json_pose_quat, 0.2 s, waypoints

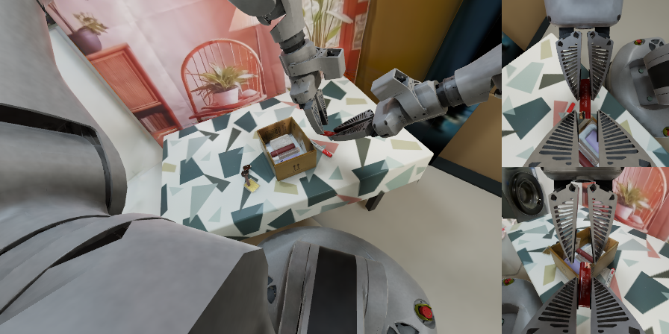R 505 41 173, 11 76 -65, 99 -14 0, 22. L 510 91 198, -4 -31 -95, -99 14 0, 34. Base. Head 25 54. Camera 29 48 643, 51 36 -78, 32 -92 -22
{"right": {"position": [0.505, 0.041, 0.173], "rotation": [0.276, -0.685, -0.594, -0.317], "gripper": 0.022}, "left": {"position": [0.510, 0.091, 0.198], "rotation": [0.118, 0.647, -0.746, 0.103], "gripper": 0.034}, "base": [0.000, 0.000, 0.000], "head": [0.436, 0.943]}

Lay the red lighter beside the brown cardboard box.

{"right": {"rotation": [0.280, -0.685, -0.593, -0.318], "gripper": 0.016}, "left": {"position": [0.512, 0.133, 0.187], "rotation": [0.088, 0.607, -0.784, 0.095], "gripper": 0.035}, "head": [0.436, 0.935]}
